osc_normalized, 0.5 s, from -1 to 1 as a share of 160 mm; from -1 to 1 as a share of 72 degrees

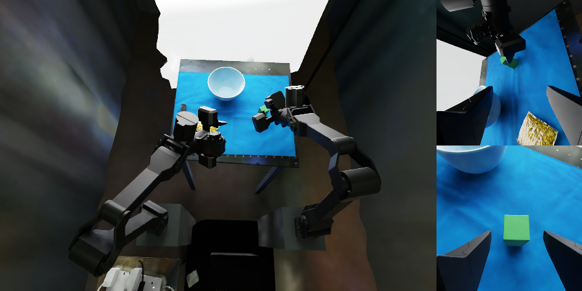R 420 -129 60, 57 35 -74, 52 -86 -1, 58. L 279 40 164, 52 -69 -50, -70 0 -72, 59. Camera -47 57 878, 37 0 -93, 3 -100 1

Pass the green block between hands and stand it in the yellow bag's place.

[0.029, 0.028, -0.052, -0.004, 0.003, -0.008, 1.00, 0.000, 0.000, 0.000, 0.000, 0.000, 0.000, -0.37]
